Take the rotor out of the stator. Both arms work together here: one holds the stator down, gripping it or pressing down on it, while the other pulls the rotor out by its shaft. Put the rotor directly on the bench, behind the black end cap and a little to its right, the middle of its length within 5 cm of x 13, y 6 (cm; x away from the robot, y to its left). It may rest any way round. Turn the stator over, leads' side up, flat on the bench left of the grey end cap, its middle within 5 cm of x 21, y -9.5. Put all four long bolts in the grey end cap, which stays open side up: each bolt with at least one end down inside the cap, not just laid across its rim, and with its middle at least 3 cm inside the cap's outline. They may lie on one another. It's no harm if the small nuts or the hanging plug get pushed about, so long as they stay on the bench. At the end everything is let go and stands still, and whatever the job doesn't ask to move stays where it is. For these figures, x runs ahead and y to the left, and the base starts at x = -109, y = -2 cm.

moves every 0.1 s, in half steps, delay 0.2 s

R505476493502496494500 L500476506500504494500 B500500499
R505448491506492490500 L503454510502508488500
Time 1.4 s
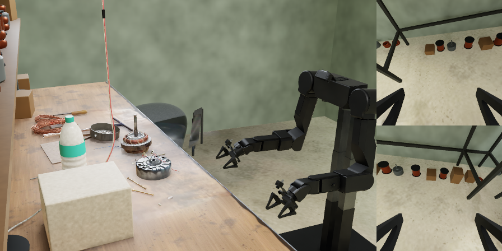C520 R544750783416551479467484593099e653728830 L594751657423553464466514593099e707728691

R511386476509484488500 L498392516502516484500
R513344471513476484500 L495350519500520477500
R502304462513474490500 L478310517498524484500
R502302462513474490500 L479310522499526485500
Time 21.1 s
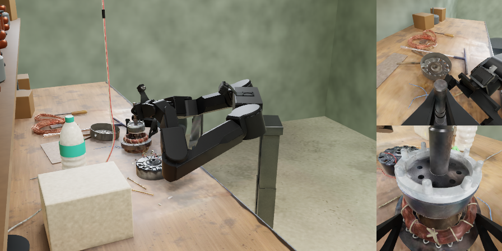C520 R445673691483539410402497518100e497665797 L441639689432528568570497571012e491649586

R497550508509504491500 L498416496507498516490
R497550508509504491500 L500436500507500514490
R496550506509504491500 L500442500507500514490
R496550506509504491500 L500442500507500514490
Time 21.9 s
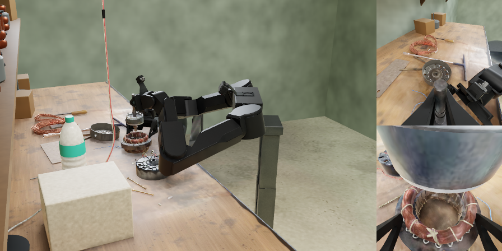C520 R445673691483539410402497518100e497665797 L440633689432528568570497572012e489646587

R497550508509504491500 L502442500507500514490
R496550506507504491500 L501442490505504512490
R496550506507504491500 L499442482501508512490
R497532508509504491500 L491442452495512508490
R499514510509504491500 L479442423490516505490
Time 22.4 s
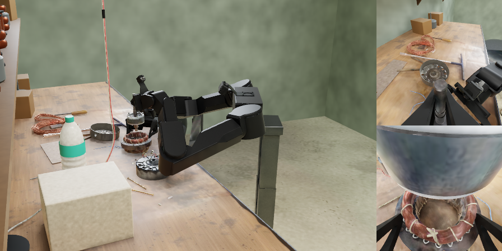C520 R445673691483539410402497518100e497664796 L442633691437529572575499566012e491646585

R501480510510502495500 L465440398486518503490
R503446512508500497500 L459442390484520501490
R508436507512494501505 L457454391484522501490
R508428505518492507500 L459466394484522497490
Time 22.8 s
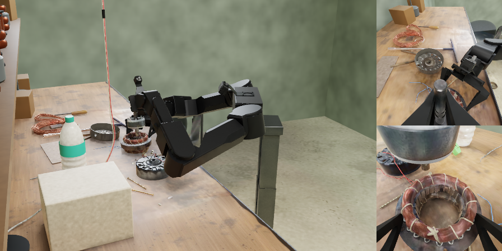C520 R444673692484545412402503519097e495661796 L441635677457546578588503547012e498643578

R514450499530486506504 L460486396484522497490e504486498
R520478493540478506500 L462500400484524497490e496484504
R521492485544474505490e465436456 L464512404486524493490
R515496485548476503495e463432446 L464526408482522493490
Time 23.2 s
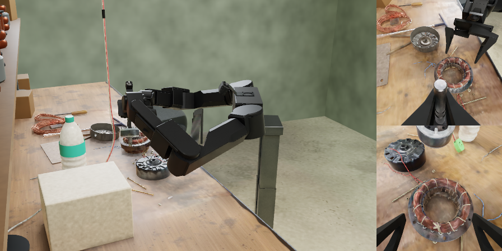C520 R447664694491562422400497509089e492650794 L438640657481562576598504522012e500640576

R515498485548476501493 L468520430486518497490
R511498489550476505500 L473512448490516499490e483440521
R511498489548476505492 L482508469494510502490e491444515
R513500489548476503495e484392429 L481508477492500504490
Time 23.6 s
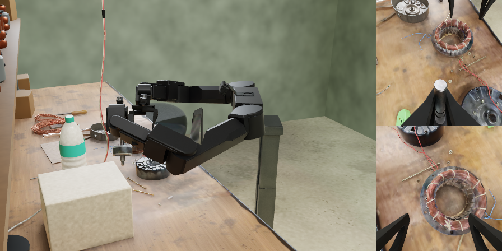C520 R452665692502586449401496489078e486636783 L436654642501572569600497502012e498638578

R509500491540482504494e492394436 L490506497498500506490
R500496500537488508500 L493514508498500504490
R500498500520494501500 L497518522492502502490e495480508
R500502498510498499500e507452476 L496512532486502505490e491466515
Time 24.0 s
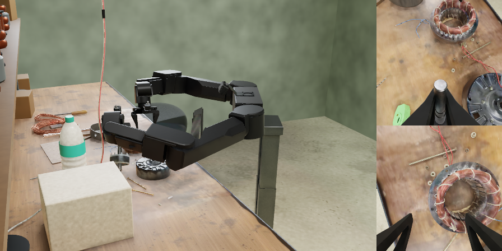C520 R454665691506597476403500474070e483621772 L434663638501578563600496503012e496634579

R498494500e511444485 L500514534476504505490
R494488506506500506500 L502524538476504503490
R498492500 L502526540478506501490
Re511460487 L502530540476506499490e478464529
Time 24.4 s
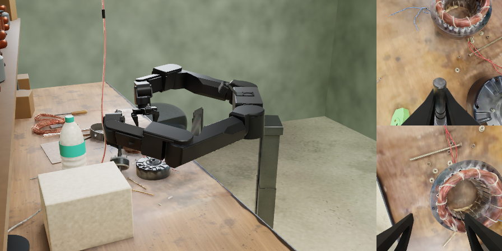C520 R454666691506598480404501473070e483614768 L433667643499585553600499504012e495632582

Re513450483 L502532540478504501490e480458531
R496492506506500504500 L504538534476504501490
R498492500 L506542536482504499490
Re511466483 L508552536484506497490
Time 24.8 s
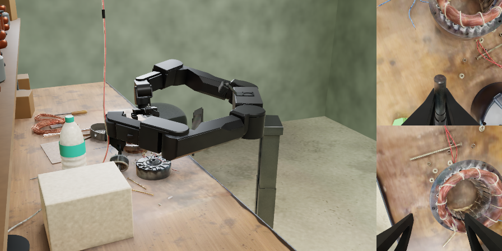C520 R454666691506598480404501472070e485609767 L432672649498591541600501504012e491628586

Re513460481 L510560533488506497490e480500527
R494492504506500504500 L510568531492504494490e481506525
R498490500 L513554517492504494524
R498496500 L510536507496502494524
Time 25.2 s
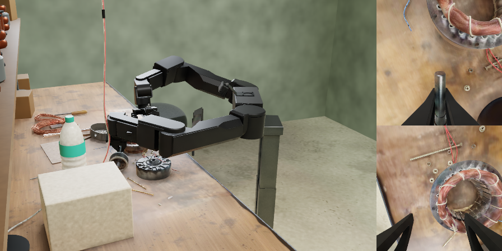C520 R455666691507598480404501472070e486605765 L431678655497594535600502503012e489628589

R500496500e507476488 L508524504498502496520
R500496500e509474487 L502508504
R498492502 L502482498
R500492498 L501462490
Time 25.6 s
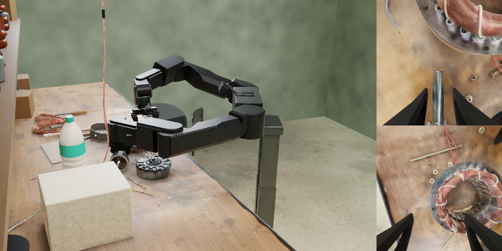C520 R454667691507598480404501472070e486604764 L432684656500594533600500502034e487628591

R500494500 L499428478
R500494500 L492398470e520420499
R498494498 L486398465498496508500e524416499
R498494498 L486418461496494506500
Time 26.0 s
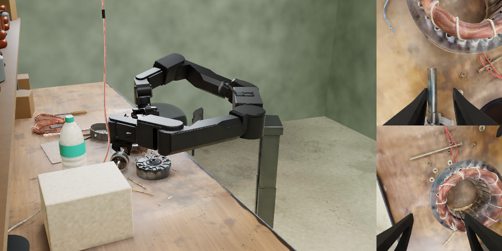C520 R455666691507598480404501472070e487602764 L435675655504594534600496498034e488624591

R498494500 L492456474
R500494500e508484494 L491480483
R500494500e508484494 L493486490e508470506
R498494502 L494484492e508470506
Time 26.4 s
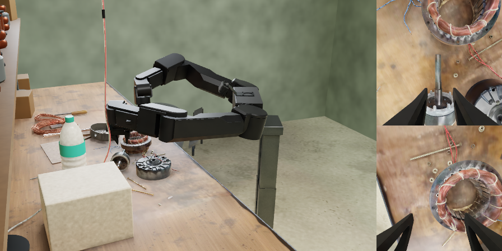C520 R455666691507598480404501472070e487602763 L434666651502594533600498500034e490615592

R500496500 L493482488496496504500
L494486496
L496486498
R500496500 L498486498
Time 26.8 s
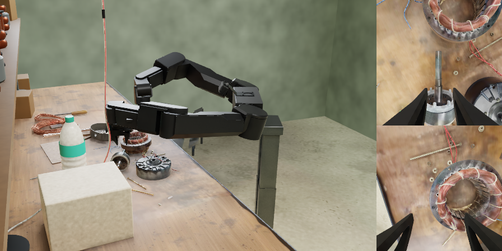C520 R454666691507598480404501472070e487601763 L433666650502595532600498501034e491613592

L498486498
R500496500 L496486500
L496486498
L498486498
L498486498
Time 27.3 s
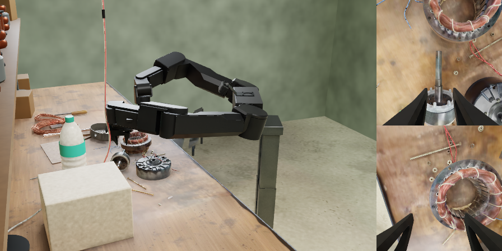C520 R454666691507598481404501472070e487600763 L433666650502595532600498501034e491613592

L498486500
L496486500
L496486498
L498486498
L498486498
L498486500
L496486498
L496486498
L498488500
L498490500
L498490500
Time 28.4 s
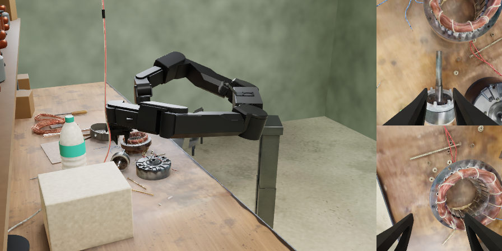C520 R454666691507598481404501472070e487600763 L433665650501595532600498501034e491612592

L498488498
L498490498
L498492500
L500494500
L500494500
R500514496 L498494500
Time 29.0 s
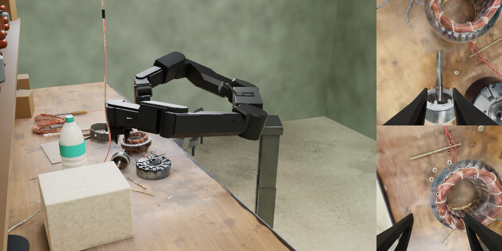C520 R454666691507598481404501472070e487600763 L433665650501595532600499501034e491612592

R502528492 L498494500
R505556488 L498494500
R511578483 L500494498e502478508
R519588485 L498494498e503474510
R525582484502496494500 L498494494
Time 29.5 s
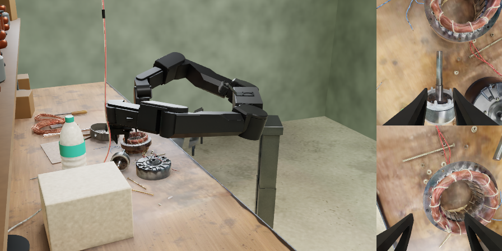C520 R452671689503598479403497475070e486603762 L433665650501594534600498502034e491611592

R519558491
R520548495502496496500e486540503
R516532497e490530505
R518520493498496496500
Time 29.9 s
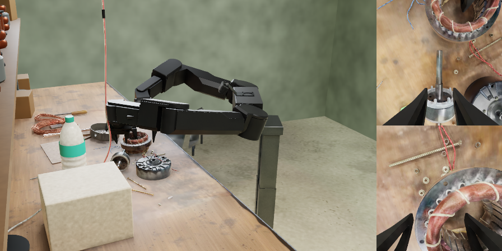C520 R453682687503598481403498475070e483609760 L433664649501594533600499502034e492609593

R514506493498496498460
R512506495498496498460 L498496498
R512508495500496498460 L498494500502500502500e504490502
R504506498500500500462 L500494502506498502500e506492498
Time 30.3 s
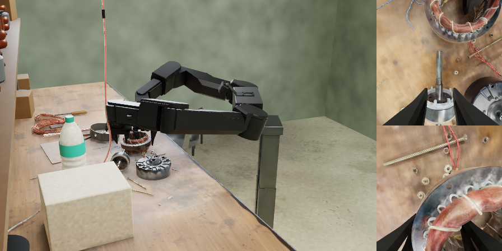C520 R454683687505598481403500474047e482611760 L433664650501594533600499502034e492609593

R504504498498500498466 L502486502516496503505
R504502498498500500466 L506480506528494506505
R504488498498500500466 L510478503536490506507
R504472500 L518482507540492506505
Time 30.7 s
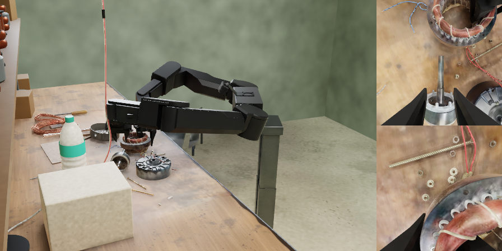C520 R455684687506598481404500473035e482611760 L432662652497591541600501503037e493609592

R502448500 L521494511540494504507
R500422498 L523494513540494502505
R492390492494498506490 L521490511540494504507
R483362489491500511490 L523488511540494506505
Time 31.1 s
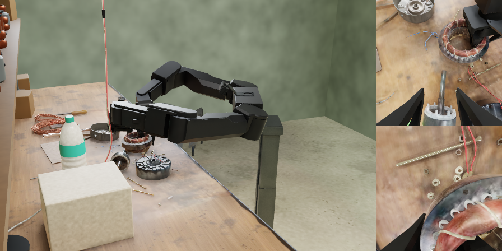C520 R458683688510598483404505473035e483610760 L433654654487575565599506512045e500614582

R475364487477504509490 L523490511538494504507
R473378490466506504490 L523490511540496504506
R480396497452506497490 L521488513540494504508e526554466
R476406507444508495490 L521490511538492504505e526554468
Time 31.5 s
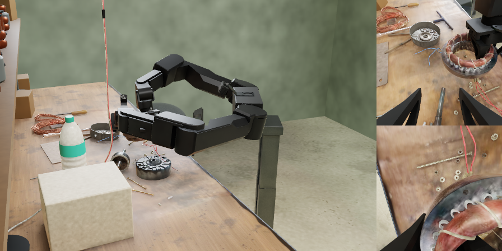C520 R459666686515596477405507469035e486604763 L434648657478547585597507521054e506622574

R475412512439508492490 L525490511538494506507
R477420509439508490490 L525486513538496504505
R482420505439508490490e504562570 L523488513538496504507
R486412505439506492490e506562564 L521490513538494504505
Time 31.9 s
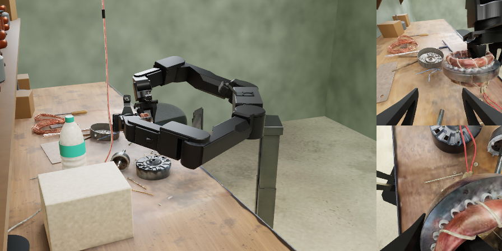C520 R459658687522584450405506469035e487608772 L436643659471523593596505529061e509629569

R486406507435504492490 L523492511536494504507
R487406511437506492490 L525490511536494504506
R485408513437506490490 L523494511528496502505
R489408517437504492490 L521502509520500501500
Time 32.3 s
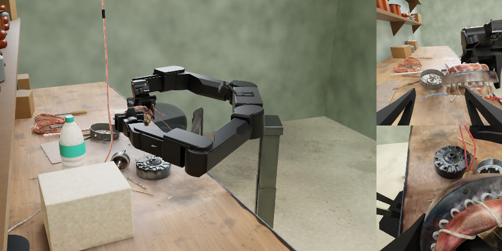C520 R459650686530554421405506469035e486623783 L437636661463489592593500537070e512634567

R489408515437506490490 L514504505512500499500
R493404518435504490490 L510510501
R495404520437504492490 L510508501
R495404522439504492490 L508508500e506514496
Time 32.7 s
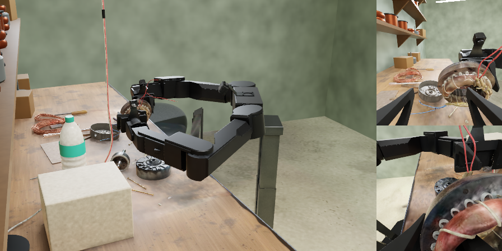C520 R458643687532523408405507469035e487635787 L438635662462480590592498538072e512637567

R497412522446502495490 L506510498e506514496
R503416522452502497490e504554502 L508512500
R503422518462502498490 L506512502
R509426513468498502490 L508512502
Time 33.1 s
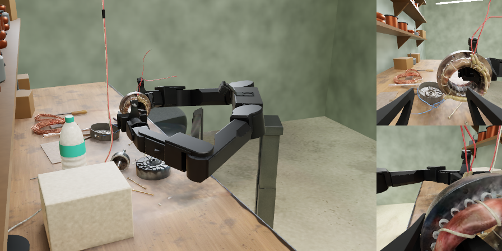C520 R456635689529488405405506471035e488648788 L439634662462479590592498538072e512638567

R515432509476496507490 L508510502
R513436509480498507490 L508512502
R509440513482500507490 L508512502
R509444515484500507490 L506512502
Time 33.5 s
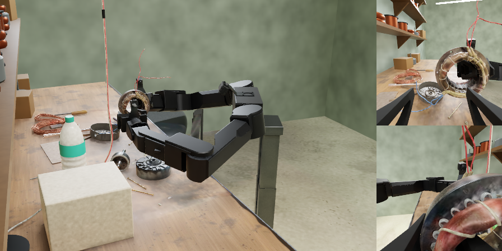C520 R456633689528480406405506470035e488653788 L439634662462479590592498538072e512638567

R511442515484498507490 L506512502
R511440515484498507490 L506512500
R511440515484498507490 L506512500
R509440513484500507490 L506512500
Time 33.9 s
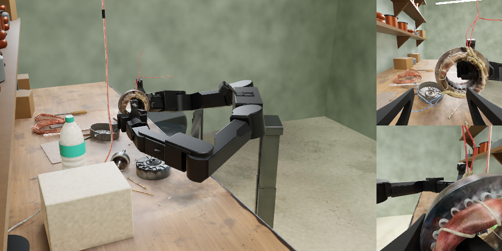C520 R456634689528480406405506470035e488654788 L439634662462479590592498538072e512638567

R509440513484500507490 L506512500
R511440513484498507490 L506512500
R513442515484498507490 L506508500
R511442515484498507490 L504502500
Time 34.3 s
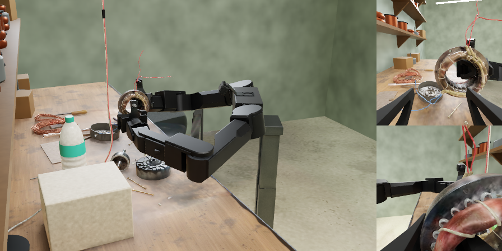C520 R455634689527480406405506471035e488654788 L439635662462480590593497538072e512638567

R511442513486498507490
R511440513484498507490
R511440513484498507490
R511440513484498507490
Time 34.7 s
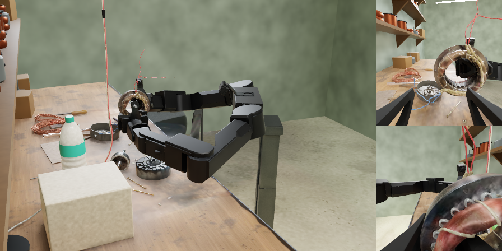C520 R456634689528480406405506471035e488654788 L440636662463480591593497538072e512639566

R511440513484498507490
R511440509484500507490 L498504504
R512450503488500505490 L497506510
R516470493494496504490 L495512522500498500500
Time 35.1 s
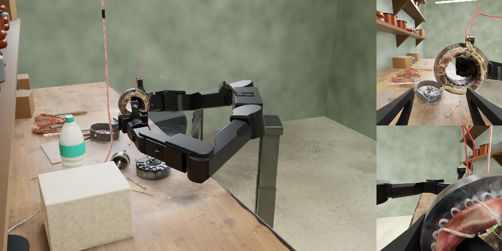C520 R455630690527476407404504471035e488654788 L439636662462480590592497538072e512639566

R523480489498494506490 L494516534500496500500
R523480487498494506490 L495514552502500498500
R521480487498496506490 L495510558
R521480487498496506490 L488500565
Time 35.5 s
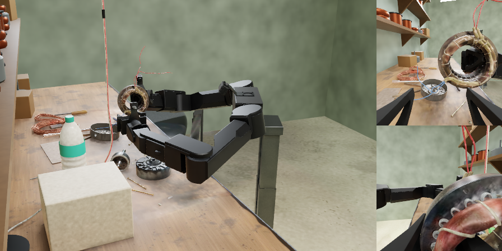C520 R455629689527475407404504471035e488654787 L437638665458481589590498543072e510640568

R523480487496496504490 L478492569500502500500
R525478486496496506490 L474486570
R525480488496494506490 L472482562
R523478489494494504490 L469480548e460506538
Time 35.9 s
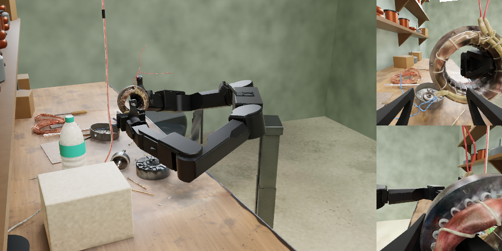C520 R455629687526476407404504472035e488654787 L435638679459480589591496541072e502642574

R527476484494494504490 L475478546e464508536
R529476482494494504490 L484488533500500500460
R500500500500500500490 L500500500500500500500 B500500500
R500500500 L500500500500500500514
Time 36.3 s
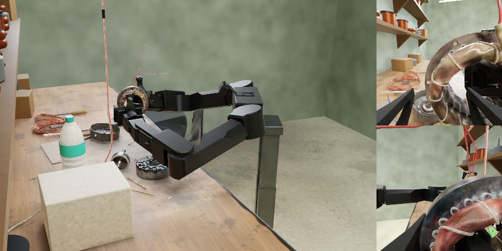C520 R454629686524476406404505474035e487654786 L431635684459479589591497542058e496643579

R500496500 L501502490500498500535
R498494498 L504502494500500500527
R502494500 L502504496498500498507
R502492500 L500504500
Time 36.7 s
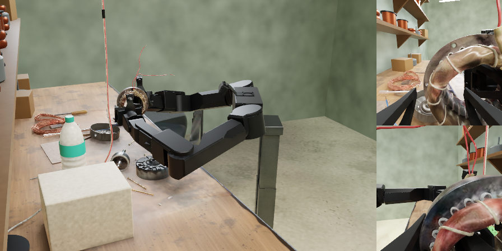C520 R454630686525476406404505474035e487654786 L431635684458479589591497542070e496643579

R502492500
R502492500
R502492500
R502492500
R502494500
R502494500
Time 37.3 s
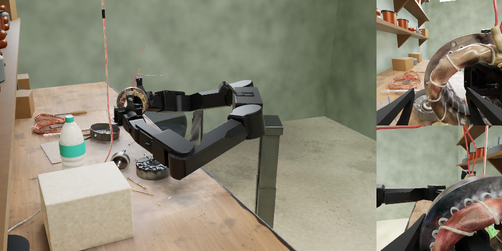C520 R454630686525476406404505474035e487654786 L431635683458480589591497542071e497642579

R502494500
R502494500
R502494500
R502494500
R502494502
R502494502 L498496500500502500500
R502494500 L496490500498504500500
R502494500 L490480499496506500496
R502494500 L484468499494506500500
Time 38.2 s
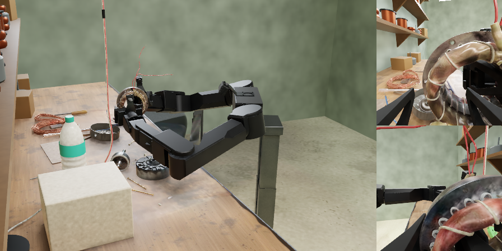C520 R454630686525476406404505473035e487654786 L432636684460481590592496540071e497642579

R502496502 L474466500496502502495
R502496502 L477470509498502502500
R502496502 L479482521
R502496502 L480484525
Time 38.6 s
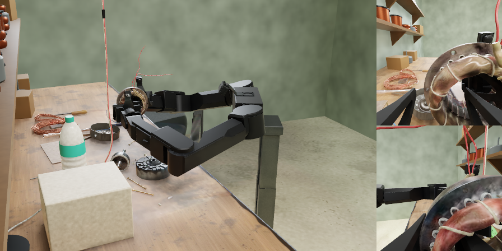C520 R454630686524476406404505474035e487654786 L430632684464485592593497536065e495639580

R502496502 L482486525
R502496502 L483488523
R502496502 L487488513
R502496502 L488490507
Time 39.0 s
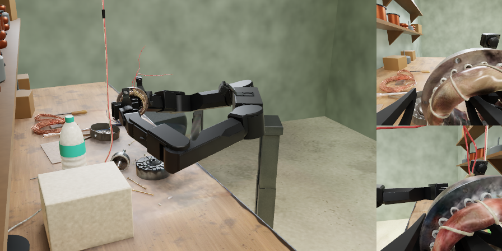C520 R454629686525476406404505474035e487654786 L429631688465485592594497535065e493639583

R502496500 L488490503
L490490503
R502496500 L492490502
L492490502
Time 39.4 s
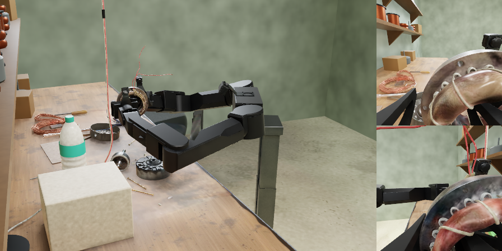C520 R454629686525476406404505474035e487654786 L428631689465485592594497535065e492639584

L492490502
L492490502
L492490502
L492490502
L494494502
L496498500
hold
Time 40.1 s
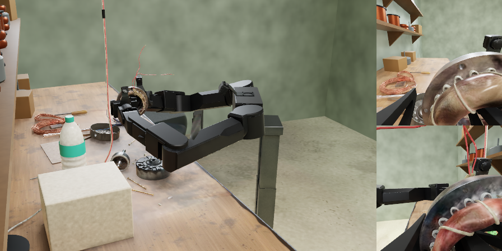C520 R454629686524476406404505474035e487654786 L427630690465484592593497535065e491639584

hold
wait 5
L500498502500500500460
L500498502500498500460
R500502502 L500496502500498502460
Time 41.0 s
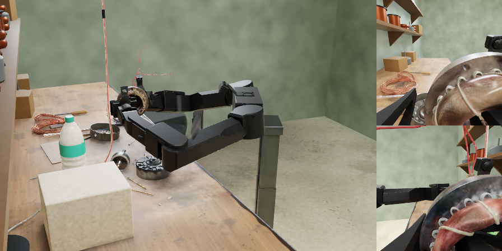C520 R455629686525476406404505474035e487654786 L427630690464484592593497536058e491638585

R504506502 L502496498502500500461
R504520500506498500490 L500484498504500498461
R504532500508498500490 L500474498508500498461
R504550500512498497490 L502456498512502497490
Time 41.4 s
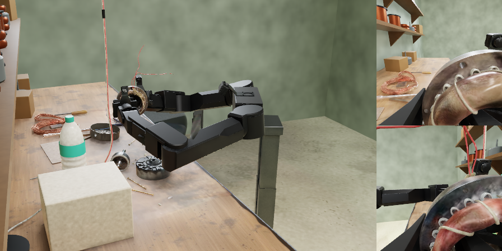C520 R454628686524475406403505474035e487654786 L427630690464485592593498536039e491638585

R504570500518496497490 L502444498516502497490
R504578500520496497540 L502434496518500501490
R504586498522496497540 L504426492518500503490
R498584496520500493540 L503430484514498505490
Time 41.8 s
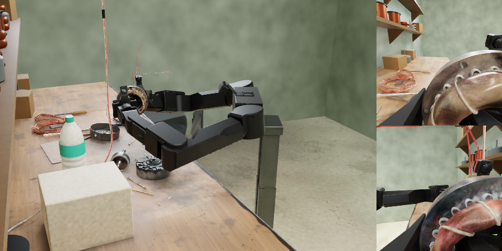C520 R455628687526475407404504472040e487654786 L427630691464485592593492535039e491638585

R484582497519504491520 L507432478514500507490
R477582519517506491505 L513432479515500509490
R466586540517508491500 L510432475515500509490
R452588567519520489500 L510436471513498509490
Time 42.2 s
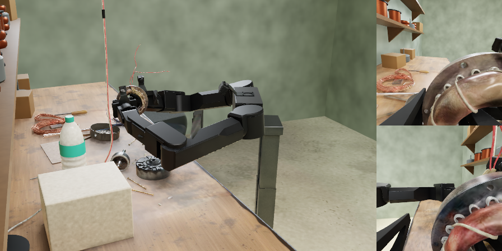C520 R458629687530476408405503469079e488654787 L427630691464485592593491535039e490638586

R441588580519532487500 L510436473512498507490
R445594576531534490495 L509442475508496504490
R455602557543530489495 L509446477504494500490
R468612530555524489488 L507450478498492496490
